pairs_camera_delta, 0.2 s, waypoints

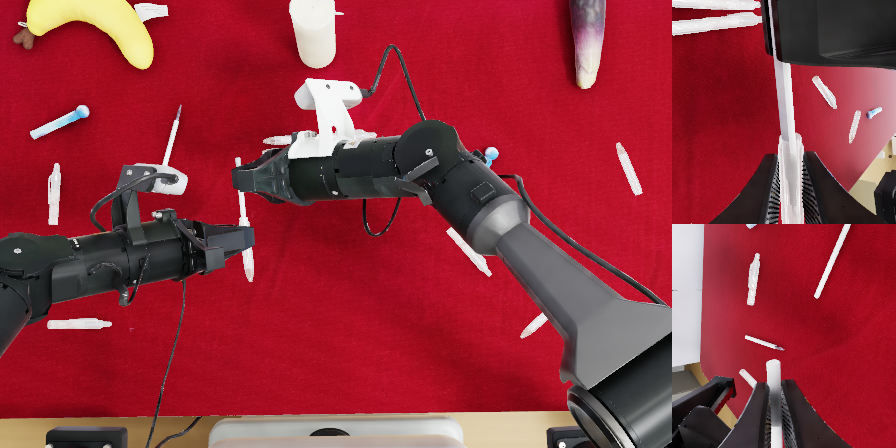R -98 -52 699, -84 1 54, 54 -14 83, 5. L -106 13 707, 79 -15 59, 60 9 -79, 10. Camera 853, -1 -5 -100

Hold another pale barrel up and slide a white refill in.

R: position x=+0 y=+6 z=-3 rotation rx=+4.2 ry=-0.3 rz=-0.6 grip=-5 | L: rotation rx=+0.1 ry=+0.0 rz=-0.1 grip=-10
